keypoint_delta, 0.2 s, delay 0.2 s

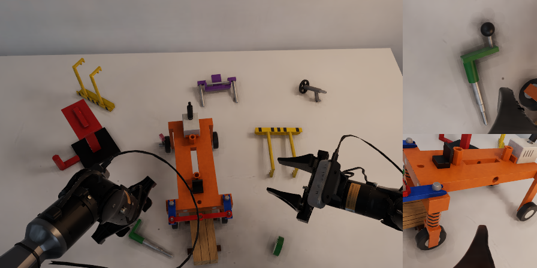R 156 668 324, -84 32 44, 39 -21 90, 60. L -133 698 255, 9 97 23, 66 -23 71, 35. Camera 813, 0 84 54, 100 0 0

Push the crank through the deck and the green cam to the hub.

R500500500499502497503500505 L497527513508512449525496444
